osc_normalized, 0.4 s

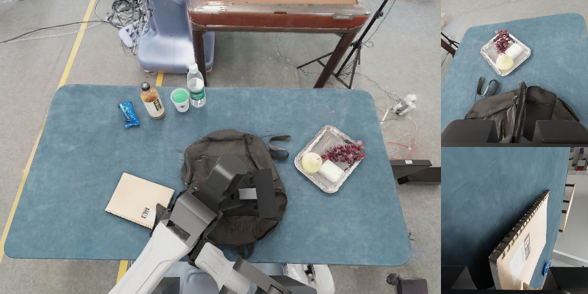R 334 197 21, 45 75 -49, 21 44 87, 26. L 342 -86 265, 26 -72 -65, -96 -10 -27, 8. Camera 206 -7 878, 38 -1 -92, -2 -100 0

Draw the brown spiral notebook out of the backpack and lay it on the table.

[0.009, 0.012, -0.042, -0.094, 0.036, -0.003, 0.30, 0.000, 0.000, 0.000, 0.000, 0.000, 0.000, 0.91]
